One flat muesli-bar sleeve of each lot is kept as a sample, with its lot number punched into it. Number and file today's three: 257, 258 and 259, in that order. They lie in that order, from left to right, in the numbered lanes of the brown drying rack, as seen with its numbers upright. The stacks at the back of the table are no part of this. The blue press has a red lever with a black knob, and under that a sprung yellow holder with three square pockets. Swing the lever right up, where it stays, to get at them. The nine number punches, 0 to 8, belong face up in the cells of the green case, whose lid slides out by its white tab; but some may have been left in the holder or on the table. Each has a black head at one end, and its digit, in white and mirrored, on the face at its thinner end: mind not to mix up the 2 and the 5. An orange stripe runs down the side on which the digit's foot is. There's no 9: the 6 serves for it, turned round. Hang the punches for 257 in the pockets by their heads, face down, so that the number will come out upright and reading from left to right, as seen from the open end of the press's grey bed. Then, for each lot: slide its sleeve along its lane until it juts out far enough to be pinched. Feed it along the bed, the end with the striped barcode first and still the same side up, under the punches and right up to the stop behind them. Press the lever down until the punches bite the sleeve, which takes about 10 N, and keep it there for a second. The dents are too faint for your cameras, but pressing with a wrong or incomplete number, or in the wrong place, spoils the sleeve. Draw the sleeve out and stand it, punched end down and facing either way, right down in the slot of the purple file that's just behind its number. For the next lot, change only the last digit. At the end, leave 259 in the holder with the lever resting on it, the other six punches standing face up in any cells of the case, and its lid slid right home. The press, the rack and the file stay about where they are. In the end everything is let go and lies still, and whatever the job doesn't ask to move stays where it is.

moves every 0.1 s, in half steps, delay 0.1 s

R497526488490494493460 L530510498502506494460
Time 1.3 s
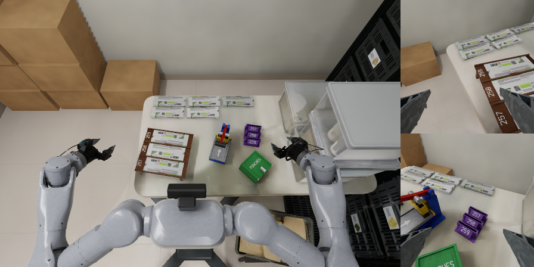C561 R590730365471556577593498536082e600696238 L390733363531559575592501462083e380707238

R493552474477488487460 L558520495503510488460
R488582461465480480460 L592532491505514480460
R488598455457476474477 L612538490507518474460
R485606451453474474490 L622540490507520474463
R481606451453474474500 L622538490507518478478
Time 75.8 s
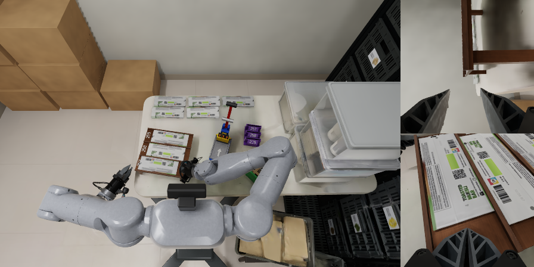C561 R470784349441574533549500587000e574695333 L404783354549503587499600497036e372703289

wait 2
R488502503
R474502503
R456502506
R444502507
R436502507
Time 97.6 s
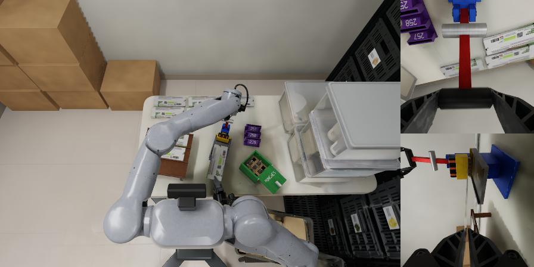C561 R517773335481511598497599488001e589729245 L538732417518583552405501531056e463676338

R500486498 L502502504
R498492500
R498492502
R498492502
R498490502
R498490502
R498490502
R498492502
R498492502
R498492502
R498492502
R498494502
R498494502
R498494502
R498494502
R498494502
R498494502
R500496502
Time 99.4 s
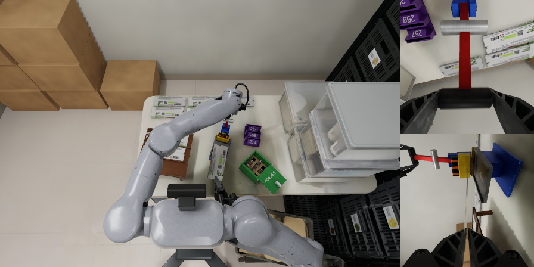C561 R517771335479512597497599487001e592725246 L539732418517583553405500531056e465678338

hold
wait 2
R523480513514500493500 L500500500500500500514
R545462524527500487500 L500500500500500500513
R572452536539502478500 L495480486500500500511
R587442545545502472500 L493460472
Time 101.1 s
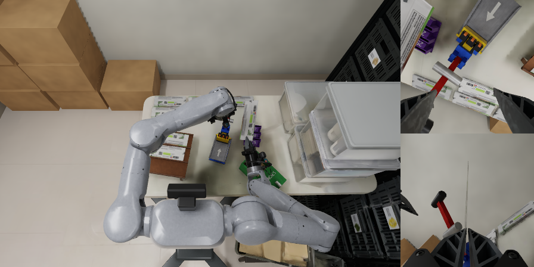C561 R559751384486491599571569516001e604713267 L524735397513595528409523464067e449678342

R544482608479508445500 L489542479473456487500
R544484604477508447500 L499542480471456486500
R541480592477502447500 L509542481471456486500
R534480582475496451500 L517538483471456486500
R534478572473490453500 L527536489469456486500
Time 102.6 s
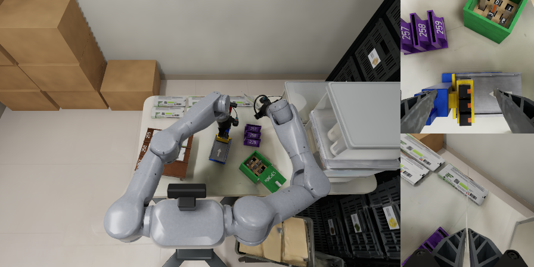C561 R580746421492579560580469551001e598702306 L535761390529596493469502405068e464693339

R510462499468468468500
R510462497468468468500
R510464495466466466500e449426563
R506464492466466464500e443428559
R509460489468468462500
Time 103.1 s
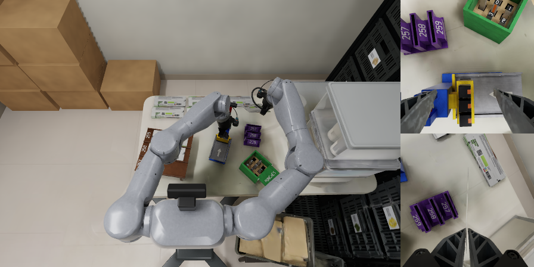C561 R583740418504595531550471582001e589686321 L535761390529596493469502405068e464693339

R507464486468466462500
R505468484466466462500
R503488488474474471500 Le498488502
R500506494483482479500e461480522 Le498488502
R504518494489492489500e479486511 L492498506
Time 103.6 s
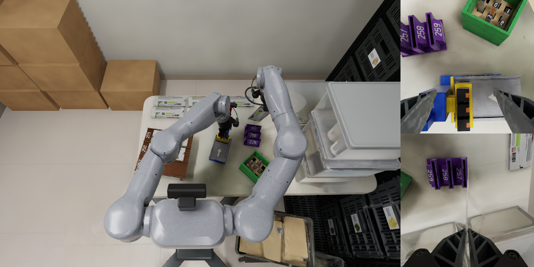C561 R585735414527596509519486597001e576677331 L535762389529595492469501405068e464693339

R504514502498498494500 L498496502
R504508502 L500496502
R502506500 L498496504
R502504500 L498496504
L500496502
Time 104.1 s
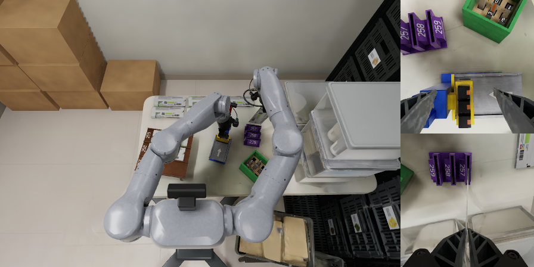C561 R586737413530595507516487598001e574675332 L535762389528596493469502405068e464692339

hold
hold
hold
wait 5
R500512500 L500500500500500500467
R498524500 L500500500500500500467
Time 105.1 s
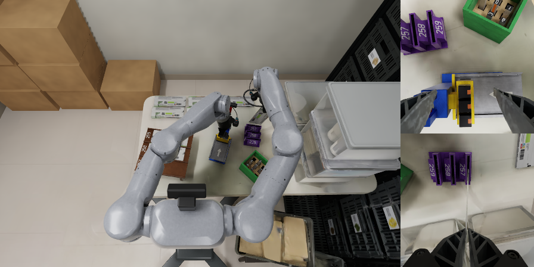C561 R586738414530595507516487598001e574676332 L535761390528596493469502405061e464692339

R498530500 L500500500500500500479
R500526500
R502514500e496494502
R500504500e496490500
R504494502
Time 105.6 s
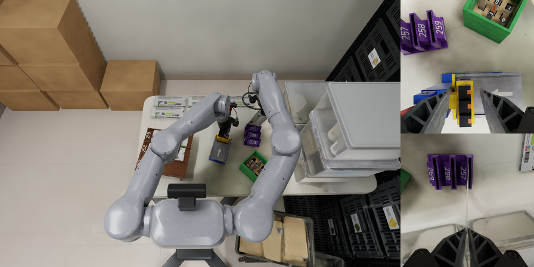C561 R585743414530595507516488598001e574677333 L535761390528596493469502405035e464692339

R500496502
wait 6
R502504502500500502509
R504508502
R502512502
R498510500
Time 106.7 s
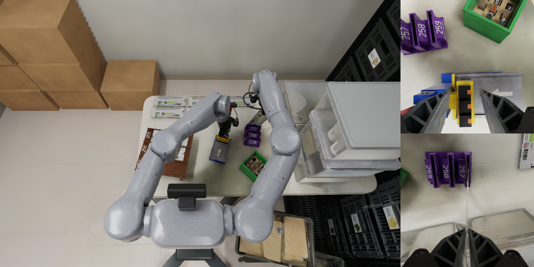C561 R586743414530595507517487598002e573677333 L535761390528596493469502405035e464692339

R498510500
R500512502498498502500e490494505
R500516500e488494505
R500500500500500500500
R500500500500500500500
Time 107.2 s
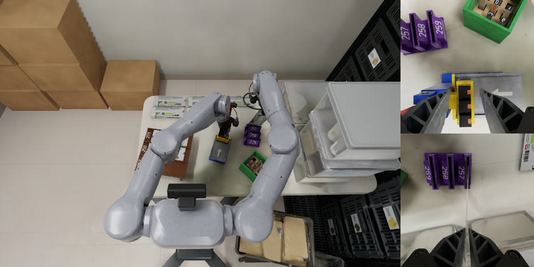C561 R586745415529595507516488598002e572676334 L535761390528596493469502405035e464692339

hold
hold
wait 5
R502500498500500502500
R504500496498500504500
R504504498
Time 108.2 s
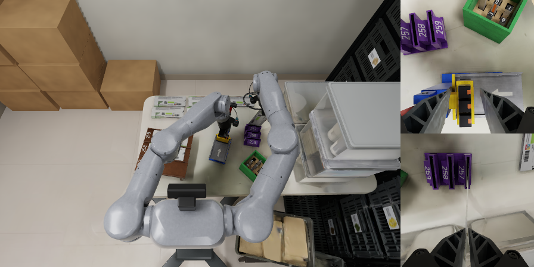C561 R587745415529596507516488598002e572676334 L535761390528596493469502405035e464692339

R502508500500500504500
R496510500
R498510500
R502510500e494494502
R508506500e494492502
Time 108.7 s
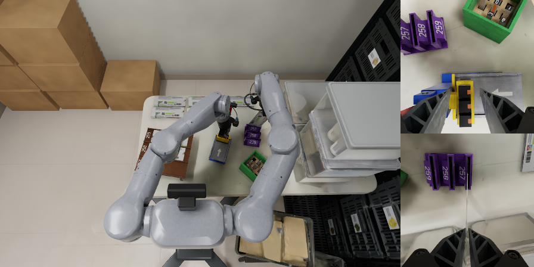C561 R587748415526596507516489598002e572677334 L535761390528596493469502405035e464692339

R512496501
R500500502
R492504504500502498500
R488506503500502496500
R488506503498500494500
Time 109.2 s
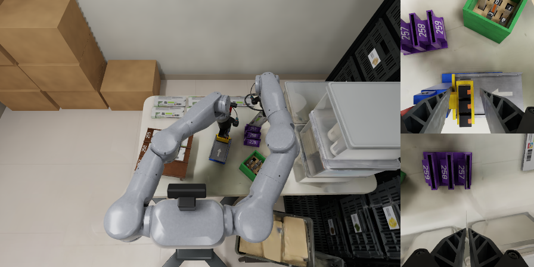C561 R588748415528596507517488598002e571677334 L535761390528596493469502405035e464692339

R494504500
hold
hold
hold
R491502511502502494500
R481502525505502488500
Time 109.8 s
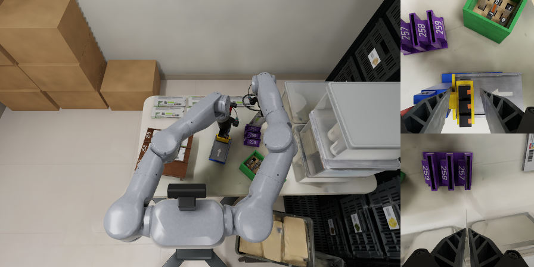C561 R587749416531595506516488598002e568677335 L535761390528596493469502405035e464692339

R475510527505500486500
R479518521503502488500
R485530513502502492509
R488536507
R494534500
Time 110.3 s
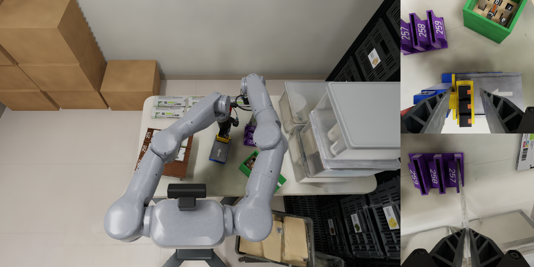C561 R582754420540591508517484597004e562681339 L535761390528596493469502405035e464692339

R498530500
R498518502
R498512498
R496510496498500500509
R496510496
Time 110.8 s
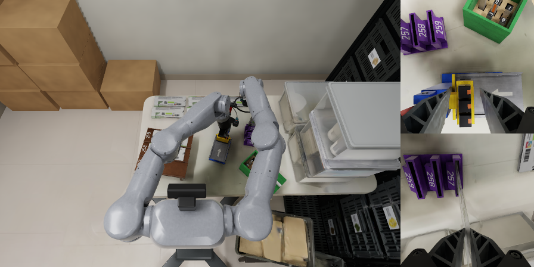C561 R582757421540591509517483597004e561683339 L535761390528596493469502405035e464692339

R498508496
R500506496
R500504498
R500504498
R500504498
R500504498
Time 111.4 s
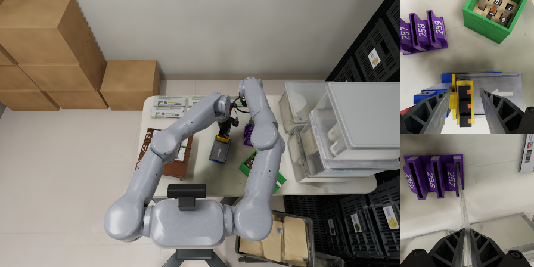C561 R582758420540591508517484597005e561683340 L535761390528596493469502405035e464692339

R500504498
R500504498
R500504498
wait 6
R500498500500500500526 L500510502
R500498500500500500526 L500520502500498498500
R492480498500500500516 L500526502
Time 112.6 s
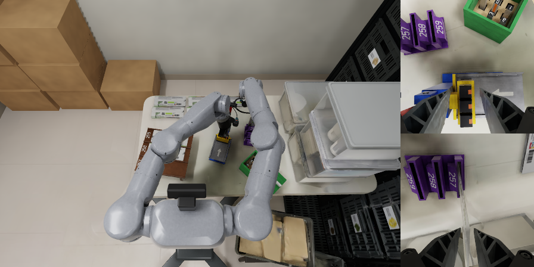C561 R582758420540591508517484597022e561683340 L535762390529596493469502405035e465692338

R484462497 L498526500
R476438499 L500522500
R472428497 L500520500
R474432499 L500518500
R478442501 L500518500e494508502
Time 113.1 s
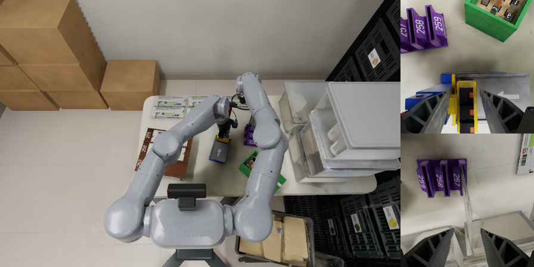C561 R577748419540591507517485597030e561677339 L535767390530595493470502405035e466695338

R488466503 L500512498e492504502
R492484502e492480498 L500506498e490502505
R498494500e494486498 Le488500505
R500490504 Le488500505
R498494504 Le488500505
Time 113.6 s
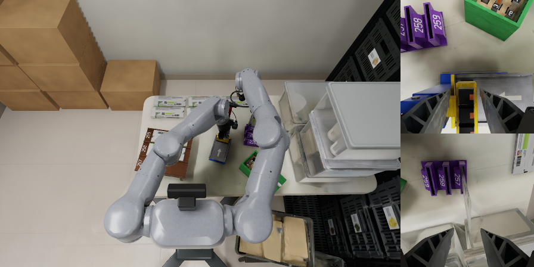C561 R575743418540591507517485597030e560673338 L535769390529595493470502405035e466696338

R498496502 Le488500505
R498496502 Le488500505
R498496502 Le488500505
R500496502 Le490500505
R500496502 Le490500505
R500496502 Le490500505
R500496502 Le490498505
R500496502 Le490498505
R500496502 Le490498505
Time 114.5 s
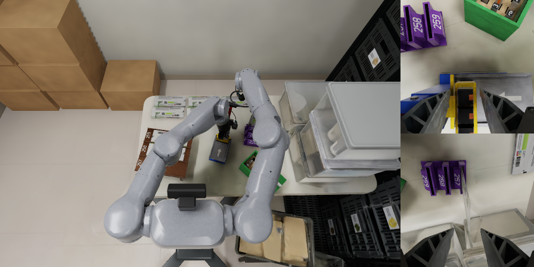C561 R575743419540591508517485597030e560672338 L535769390529595493470502405035e466696338

Le490498505
Le490498505
Le490498505
R493502488501496516500 L500498502502500500466e490498505
R489506475502490530500 L500498502502500500466e490498505
R488510455502488546500 L500498502502500500480
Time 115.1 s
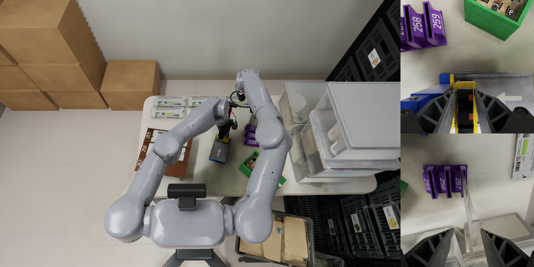C561 R574743417534594509515485598030e564672336 L535769390529595493470502405019e466696338

R483512443503486556500 L500498502502500500483
R479512437503488558500 L500490502500500500483
R473512435501488558500e586514429 L498484500500500500483
R462512432501488560500e576522430 L500468502
R462510432503490558500 L498458500
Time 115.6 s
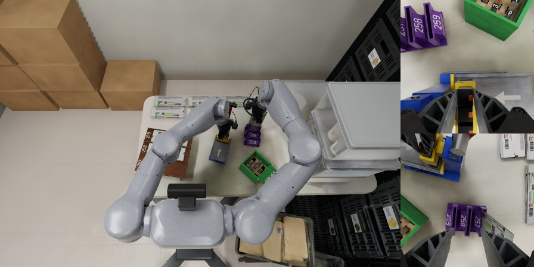C561 R565746403484598512508489599030e587672320 L535767390529595494470503405018e464695338

R452508428503492560500 L498444500
R444508425503492560500 L498438500
R438504421503492560500 L490420499499496488490
R432502420505492558500 L480406495499490478490
R426496420507490558500 L458428496500484462490
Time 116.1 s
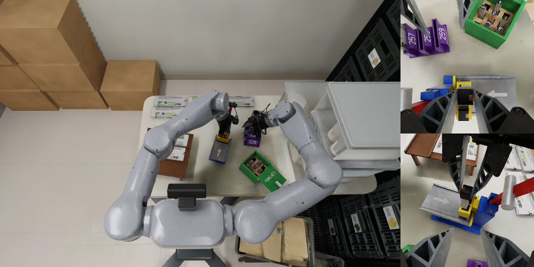C561 R550747385435575512504488599030e601681304 L534753389534594494472504404018e454690340

R421492416505490558500 L451458491501480450490
R419488416507490558500 L437482481497480446490
R415484416507490558500 L437482475499482446490
R413480414507488556500 L433484474501486446490
R411478415509486554500 L428484470503488446490
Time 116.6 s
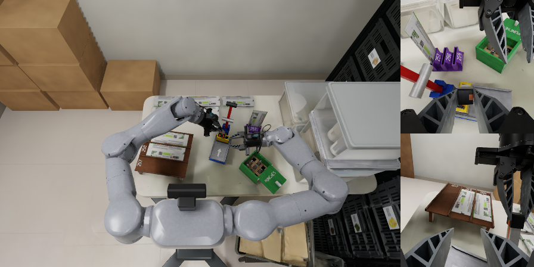C561 R528741366405531509503481598030e606689293 L522742386572570504492514401018e415702336

R422478426507488548500 L422486464505490446490
R430482436504488540500 L418486458505492444490
R447488453503490528500 L413490449507498446490e416556386
R462492466503494520500 L411492441507502448490e432544389
R481496483501498510500 L416492426507508450490
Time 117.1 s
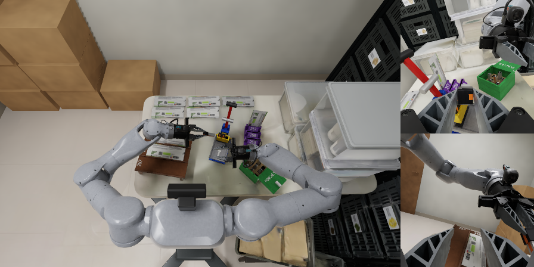C561 R512736351400496501502474597030e605692295 L503736376596524510505522402018e389717313

R491502490 L417496416507514452490
L427498408504518456490
L433500407502518460490
Re502514494 L480502431501514474490
Re502514492 L524508459499508486490e515534489
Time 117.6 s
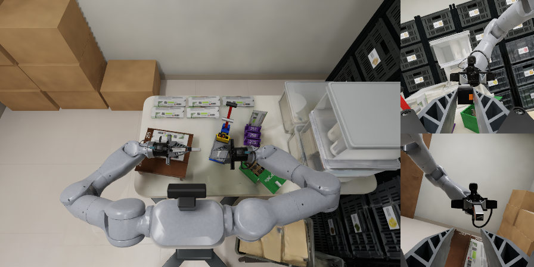C561 R510735350400493500502474597030e605693296 L486733353599484496500526404018e380721295

L543502478499506490490e522536501
L538500492
L520500501
L508498500
hold
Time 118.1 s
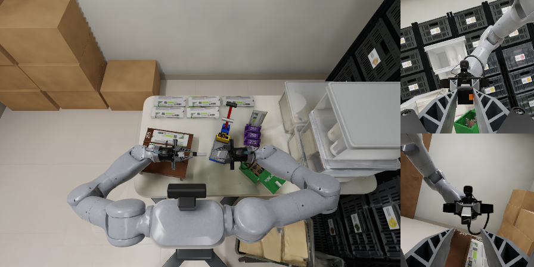C561 R510735349400493500502474597030e605695295 L492734349597478493498526403018e384726295

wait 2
R488492497
R476486493
R470486496
R472492499
R478496501
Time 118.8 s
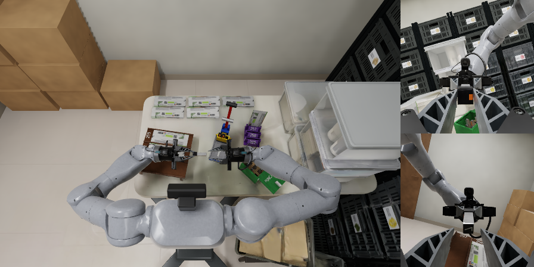C561 R505734349400493500502475597030e605695295 L493734349597478492498526403018e384726295

R482496501
R490496501
R496498500
hold
hold
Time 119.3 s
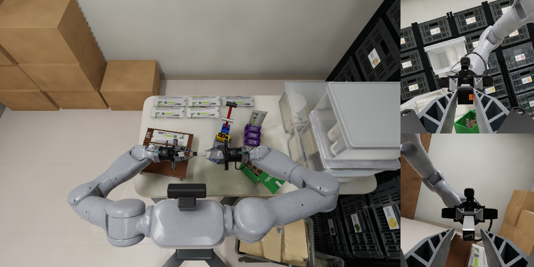C561 R503734348400493500502475597030e604695296 L493734349597478492498526403018e384726295

R498498502500500500470
R498498502500500500470
R500498502500500502484
R500498500500500502488
R498500500500500500488
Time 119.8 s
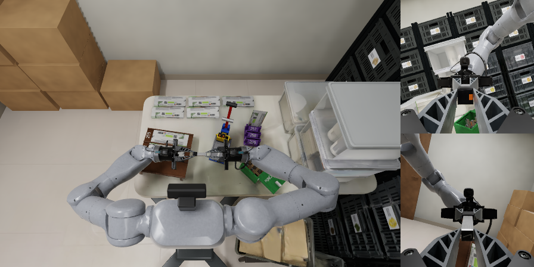C561 R503734349400493500502475597014e604695296 L493734349597478492498526403018e384726295

R498500500500500500488
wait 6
L500500500500500500517
L500500500500500500517
L500500500500500500514
hold
hold
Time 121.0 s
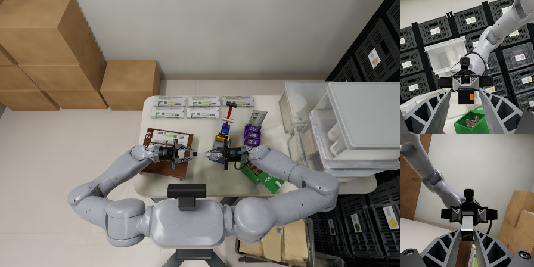C561 R503733349400493500502475597014e604695297 L493734349597478493498526403033e384726295

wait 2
R528506507502496494490 L488504501
R553512513501494488490 L476506501
R564526541504490468490 L468510504
R561534555505482450490 L470510504
R564530565511480445490 L478508503
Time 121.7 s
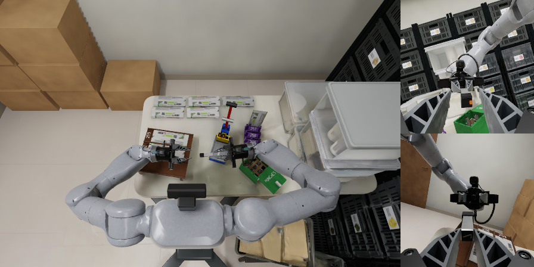C561 R513739352401510492490476596014e604693297 L488734349597478492498526404033e383725294

R565530561513480445490 L486506503
R575532554515484445490 L492502502
R579528550517484447490 L496502502
R586528541519486447490
R588528535519488445490
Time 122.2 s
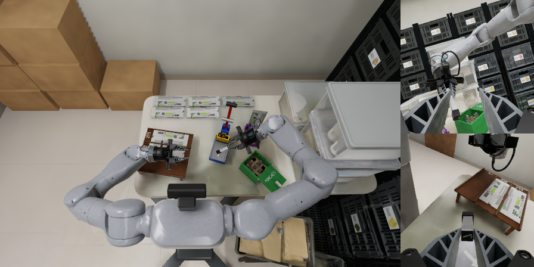C561 R533749364421558481462478590014e601688305 L486735350597478492498526403033e382724294

R593524523519490445490
R593522517521488447490
R594520505523488449490
R594518497523488447490
R592514489523488449490
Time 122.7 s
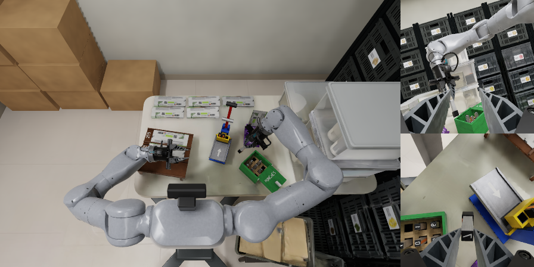C561 R561758368468594491441488580014e602683302 L486735350597478492498526403033e382724294

R587512483523486451490
R565536485516488463490e512498465
R543558486511492475490e507500484
R522568491505496486490
R502566496
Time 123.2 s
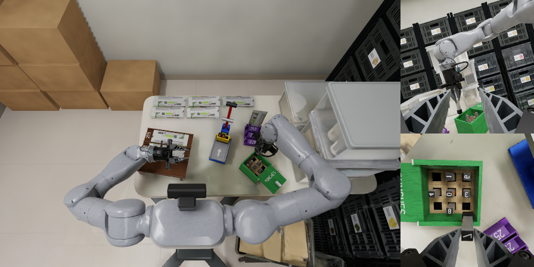C561 R576767366497600503432496574014e605682296 L486735350597478492498526403033e382724294

R498556498
R502546498
R502532500
R502524498
R500512498
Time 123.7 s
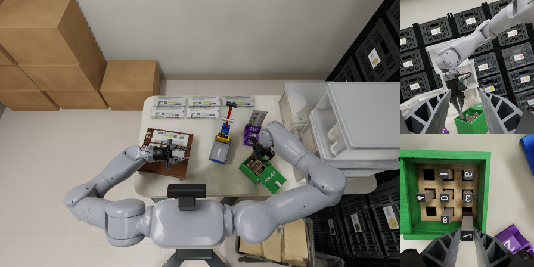C561 R576778366498600503432496573014e604684299 L486735350597478492498526403033e382724294

R500504498
hold
hold
R502506502496500504490
R504512502492500506490
R504516502496502504490
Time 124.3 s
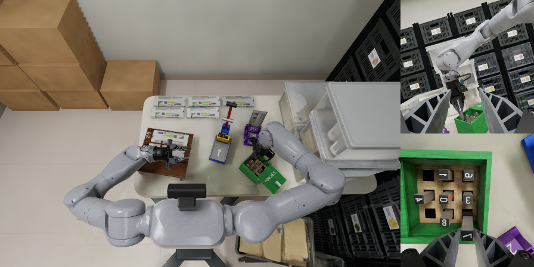C561 R576780366496600501432496573014e603684299 L486735350597478492498526403033e382724294

R500518502
R500516498
R502512500
R502512500
R500512500
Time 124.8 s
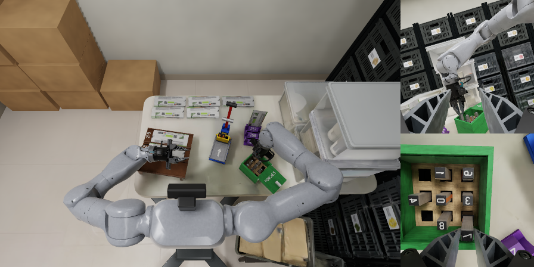C561 R576783366495600500433496574014e603685301 L486735350597478492498526403033e382724294

R498514500
R500514500
R500516500
R500516500
R498516500
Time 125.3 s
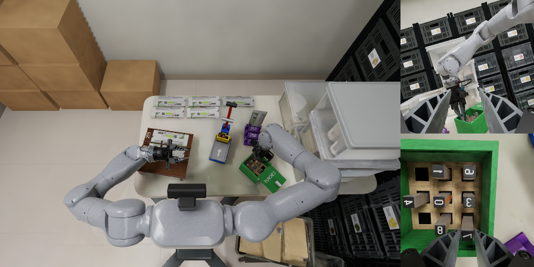C561 R576786366495600500433496574014e602685302 L486735350597478492498526403033e382724294

R500516502
R500510502
hold
hold
hold
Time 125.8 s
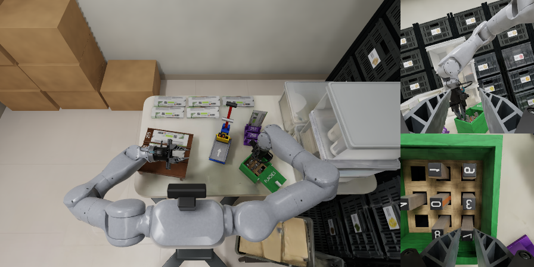C561 R576788366495600500433496574014e602686303 L486735350597478492498526403033e382724294

R498500500500498500514
R500500500500498500507
R500500500500500500505
hold
hold
hold
